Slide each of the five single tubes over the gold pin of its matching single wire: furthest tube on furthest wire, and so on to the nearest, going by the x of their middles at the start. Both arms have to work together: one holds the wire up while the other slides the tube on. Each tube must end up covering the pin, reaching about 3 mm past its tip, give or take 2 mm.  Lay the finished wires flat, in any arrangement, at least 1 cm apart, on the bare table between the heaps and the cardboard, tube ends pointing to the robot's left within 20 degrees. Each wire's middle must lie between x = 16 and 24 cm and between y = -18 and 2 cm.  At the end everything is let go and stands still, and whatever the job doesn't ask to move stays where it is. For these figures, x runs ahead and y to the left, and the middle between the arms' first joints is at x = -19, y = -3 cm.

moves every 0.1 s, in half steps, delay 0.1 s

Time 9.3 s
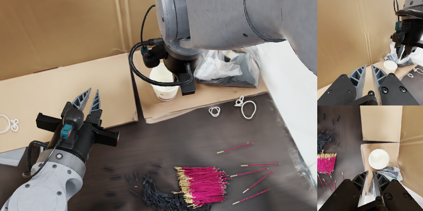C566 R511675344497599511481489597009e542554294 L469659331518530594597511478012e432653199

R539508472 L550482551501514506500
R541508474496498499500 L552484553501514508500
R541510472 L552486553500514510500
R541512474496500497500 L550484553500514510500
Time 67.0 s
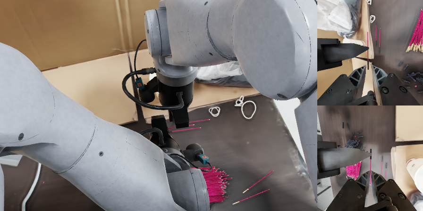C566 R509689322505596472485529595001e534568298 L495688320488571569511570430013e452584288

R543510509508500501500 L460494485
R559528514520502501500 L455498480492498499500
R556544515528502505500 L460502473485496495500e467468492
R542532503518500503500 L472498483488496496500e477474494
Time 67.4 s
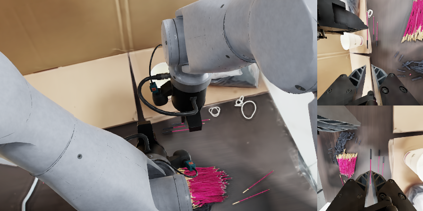C566 R517695325502599485484515598001e537567299 L488688315489575565514566426013e447580287

R530540501518502501500 L473500481486496498500
R521558508528500505500 L471504469478496496500
R517544493514500502500 L481500483487498496500
R512534490 L481500481487496496500
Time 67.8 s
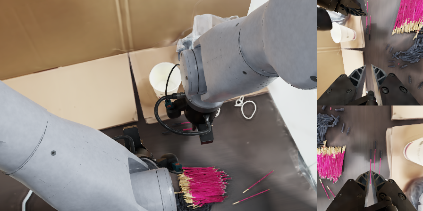C566 R521704325500600499484501599001e540569300 L484689310490582556516557419013e440576285

R506538503504500499500 L475508465479494494500
R506536501 L474508463477494494500
R504524499 L474510461476494496500
R504510503 L478512462476494496500
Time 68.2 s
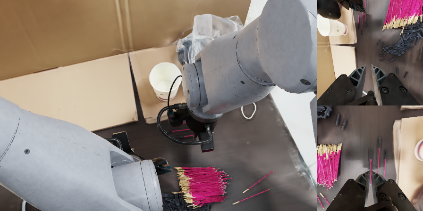C566 R522710325500600500484500599001e540573301 L480691302492591540522541412013e434574283

R504504503 L480514460475494494500
R504502503500500500514 L480516462475494494500
R504502503500500500509 L480518462477494494500
R508484499500500500505 L484524465477494494500
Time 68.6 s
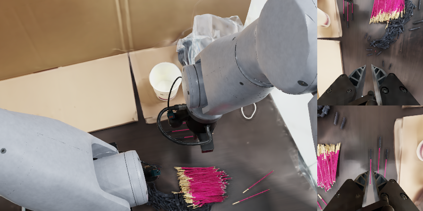C566 R522710325500600500484500599010e540572301 L476695293495597522526523406013e429573281

R513468496 L487528465477494494500
R529458485500490500500 L490530472478494496500e498510502
R543458473502482500500 L493530479480494497500e503512505
R543466473502486498500 L496524487487496496500
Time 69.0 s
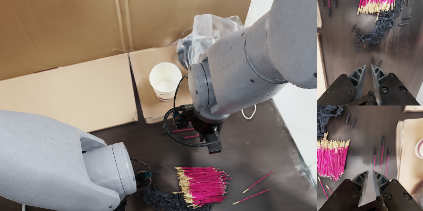C566 R527704321499600500477500597009e542567300 L475701286499600506530506405013e427575281

R546474469500486498500 L497522491492498497500
R553482464500480500500 L499522494494498499500
R555486462500482500500 L499520494494498499500
R555492461500484500500 L501516496
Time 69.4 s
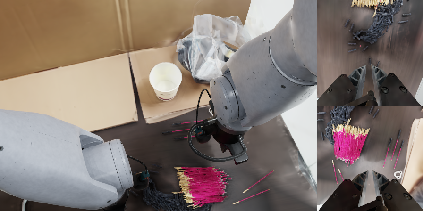C566 R536700314500600500464500593009e544560297 L475705285500600501532500405013e427578281

R558496457500482500500 L500514498
R558500459500484498500 L500512498
R553506462500484498500 L500506500
R546510465498484500500
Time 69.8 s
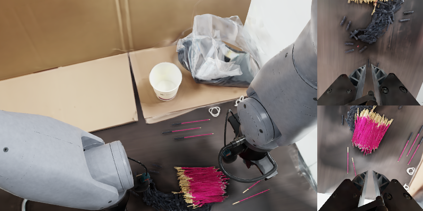C566 R547700306500600501451499587009e547558297 L475707284500600500532500405013e428580282

R542512466498488500500
R528508478500494500500
R519512481498496500500
R516514487500496500500
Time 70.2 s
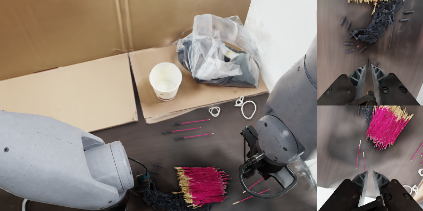C566 R553702302500600500445500584009e548560298 L475707284500600500532500405013e428580282

R518516487500496500500
R516512487
R514510490498498500500
R509506493
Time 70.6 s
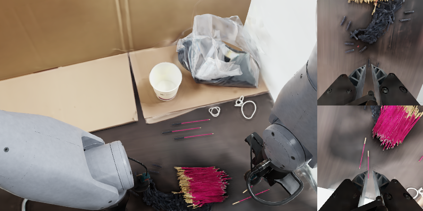C566 R556704299500600500443500582009e549562299 L475707284500600500532500405013e428580282

R504510499
R504514499
R504516499
R504510499
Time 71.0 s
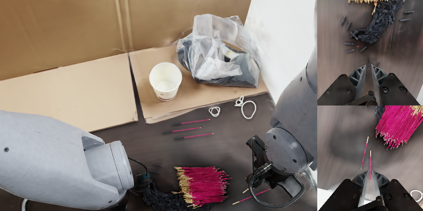C566 R557706298500600500443500582009e549564299 L475707284500600500532500405013e428580282

R502504500
hold
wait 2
R502506502 L500506500
R500512502 L500512498
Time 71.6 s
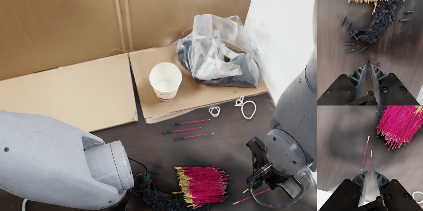C566 R557707299500600500443500582009e549565300 L475707284500600500532500405013e428580282

R500516502 L500516498
R498510502 L500510498
R498510500 L500508500
R498512500 L500512500
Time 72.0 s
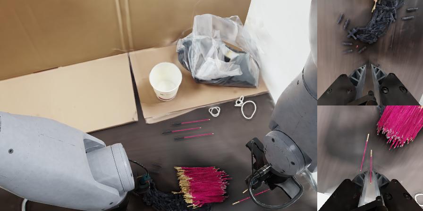C566 R557710299500600500443500582009e549567301 L475710284500600500532500405013e429582283

R498508500500500500491 L500508498500500500488
R498504502500500500491 L500502498500500500488
hold
hold
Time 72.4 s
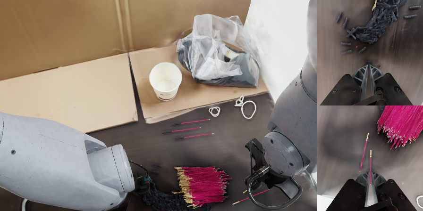C566 R557711299500600500443500582000e549567300 L475711284500600500532500405004e429582283

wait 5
R497474504 L499482504504500503498
R497448508 L501466508506500503498
R493436527498506498500 L501462516514504502498
R491436541494512497500 L500466522520504503498
R486438550494514497500 L501468516517504505498
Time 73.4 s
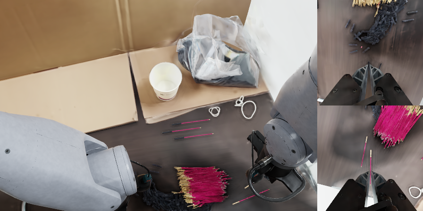C566 R556700302501600496447505585000e549559298 L475704287498600510530510405004e429578282

R476452559492516497500 L502472523517504505498
R463464563492516497500 L502474527519504505498
R459470564492516497500 L502476527519504505498
R448478554490516496500 L504478527517506505498
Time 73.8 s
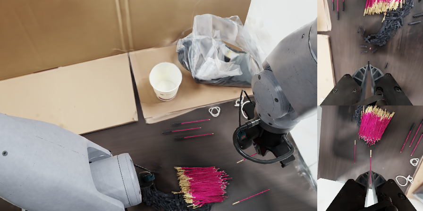C566 R550692312503599488460513591000e547555295 L475699292494597524527524407004e429576282

R440488547491516494500 L505480529518506503498
R433494538490516496500 L505482531520504503498
R460496522496508499500 L503490517512502504498
R459498515494508497500 L506492515510504504498
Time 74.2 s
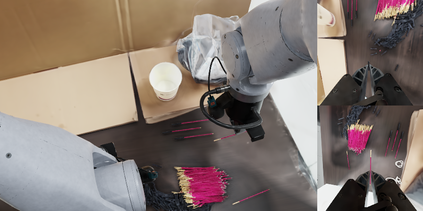C566 R539690320504598482470519593000e543559297 L476695298492593535524536410004e431575282

R443498511489516494500 L506488525515504505498
R424500518490516496500 L507486530517504505498
R456502509494508499500 L506494515510504502498
R455502505496504499500 L507496519512504502498
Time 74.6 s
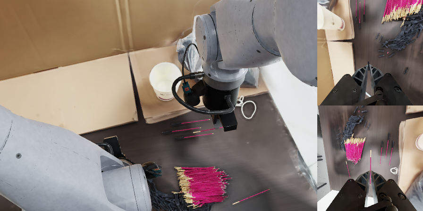C566 R528689322504597475480526595000e539563298 L477693303491589545521546414004e434575284

R441500502494508497500 L507492530517504505498
R433500503496506499500 L509492530517504505498
R437502500 L514492535521504506498
R440502498 L517492541525504506498
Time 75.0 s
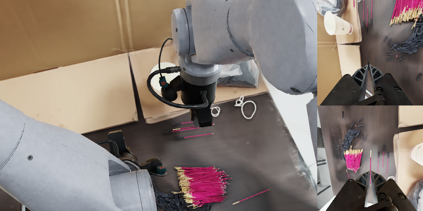C566 R517689323504596472486529595001e535566298 L478691310489581558516559421004e438577285

R460502497 L514498525513504504498
R476500496 L517498521512504504498
R482500497 L520496528515504505498
R482500497 L521500522513502504498
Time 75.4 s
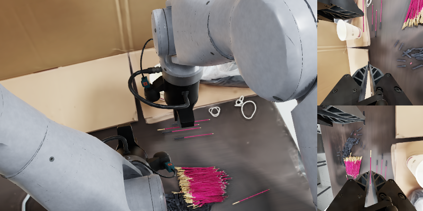C566 R510689322504596472485529595001e532568298 L482689316489573568512569428004e443580287

R490500496 L520500515506500501498
L523500510
L519500509
L517500507
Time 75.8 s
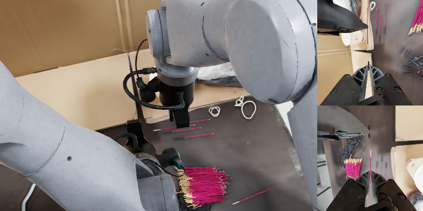C566 R509689322504596472485529595001e531568297 L486689319489571570512571430004e446582288

L512500504
L513502504
Re510504504 L514502502e520498501
Re512504504 L514502502e520496501
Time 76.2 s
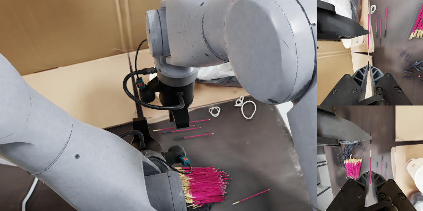C566 R509689322505596472485529595001e531568297 L488689319489571569512570430004e448582288

L507498505
hold
hold
hold
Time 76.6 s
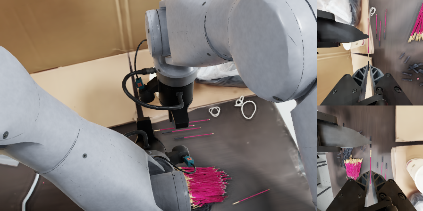C566 R508689322504596472485529595001e532568298 L489689320489571570512570430004e450582288

hold
hold
hold
hold
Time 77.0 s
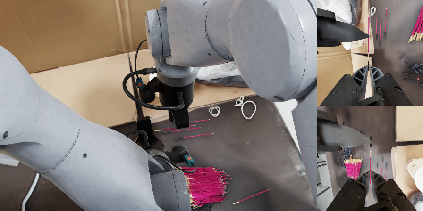C566 R509689322504596472485529595001e532568298 L489689320489571570512570430004e450582288

L502500500
L504500499
L506500499
L506500501
L506502501
L506502499
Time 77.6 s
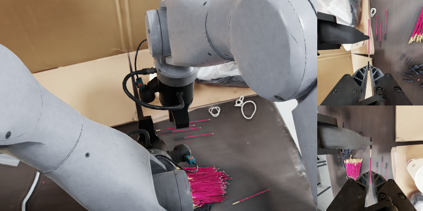C566 R509689322504596472485529595001e532568298 L490689320488571570512571430004e451582288

L506500499
L506500499
L504500499
L504502499
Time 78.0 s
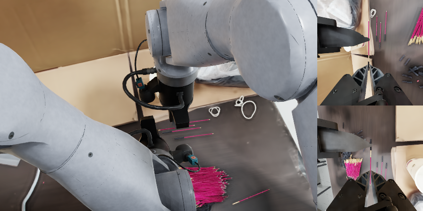C566 R509689322504596472485529595001e532568298 L491689320488571570512570430004e451582288

L504502501
L504500501
hold
hold
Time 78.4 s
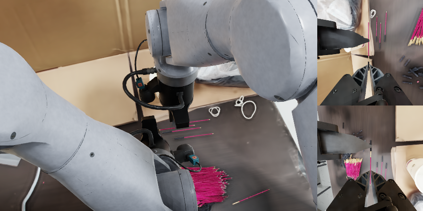C566 R509689322504596472485529595001e532568298 L492689320488571570512570430004e452582288

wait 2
L506500499
L512500500
L514500502
L516500503
L512502502
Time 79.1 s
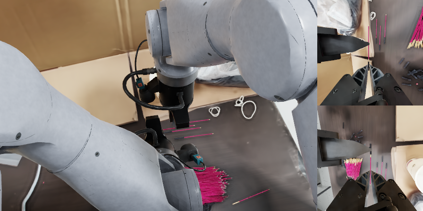C566 R509689322504596472485529595001e532568298 L494689320488571569512570430004e453583288

L510502502
L508500501
L506500499
L504500499
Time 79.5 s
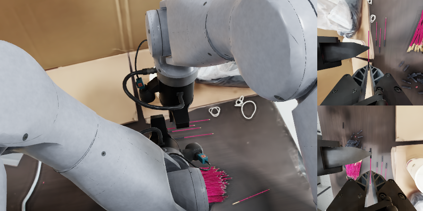C566 R509689322504596472485529595001e532568298 L496689321488571570512571430004e455583288

hold
hold
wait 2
L500500500500502500514
L500500500500502500509
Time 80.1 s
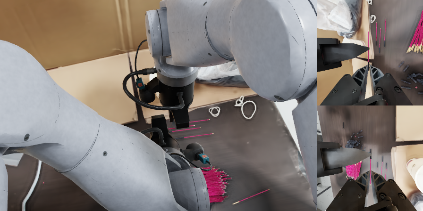C566 R509689322504596472485529595001e532568298 L496689321489571570512571430006e455584288

L498502500500500500505
hold
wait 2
L495494493
L492488487
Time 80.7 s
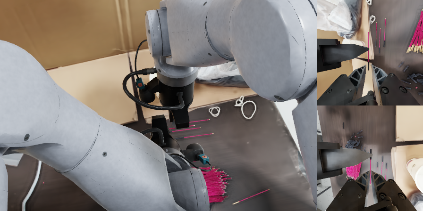C566 R509689322504596472485529595001e533568298 L496689320489571570511571430013e454583288

R520506501504500501500 L476490484
R540514503510500502500 L462494484
R545534495520500501500 L454500474492502501500
R534554489530500503500 L455502466482504499500
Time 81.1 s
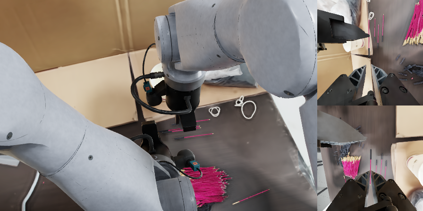C566 R514693323503598481484519597001e534567298 L490688315490573568511569428013e449580288

R521562481528500503500 L460500463478504498500
R515562482526502502500 L462500461476504500500e466458486
R509556485516500503500 L468504458474504500500e470460485
R507548485 L470504461476504500500
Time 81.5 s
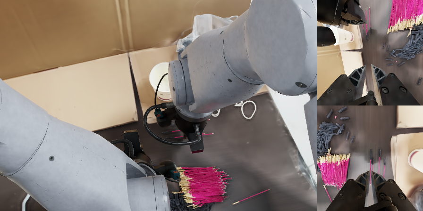C566 R516705321500600500484500599001e535569299 L483690306493585553509553416013e442574285

R505532497 L473506457476504498500
R504520499 L475508455476504498500
R504510501 L477512456476504498500
R504504501 L479514456476506500500
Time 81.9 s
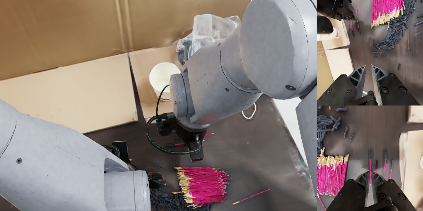C566 R516710320499600500484500599001e535573300 L478692296496593536506536407013e436569283

R504500503500500498514 L481516456474506500500
R504500503500500498509 L483518457474504498500
R507484497500500500505 L484522461476504498500
R512466492 L486524461476504498500
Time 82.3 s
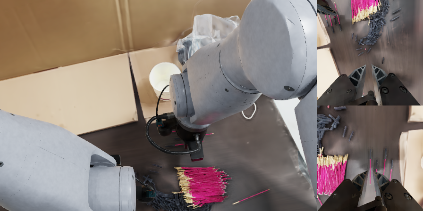C566 R517709320500600500484500599009e536571300 L475697286499599517502517402013e434568282

R528458480502496500500 L491526468480502499500
R542458468502492500500 L492528476482502499500
R546466465500492498500 L495526481484504499500
R548474465500494498500 L498522489492502501500
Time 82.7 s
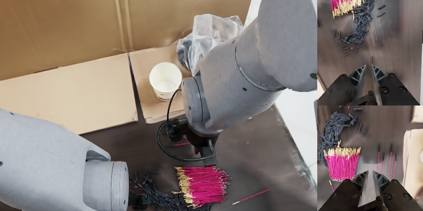C566 R523702314500600500479500598009e538563298 L474702280500600503500503400013e434570282

R552482458500492500500 L501522492496502499500
R554486454500492500500 L501522492496502499500
R556492455500492500500 L501518494
R556496455498492500500 L502514498
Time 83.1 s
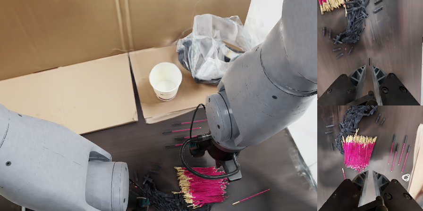C566 R534700305499600501472499596009e541558296 L474706278500600500499500400013e435573283

R557498453498492498500 L502510500
R554504456500492498500 L500506502
R550510458500494500500
R543512461498496500500
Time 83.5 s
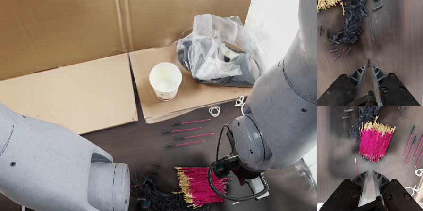C566 R544700297500600501466499594009e544558296 L474707278500600500499500400013e436574284

R529508472
R519510481498498500500
R519514485
R519516483500498500500
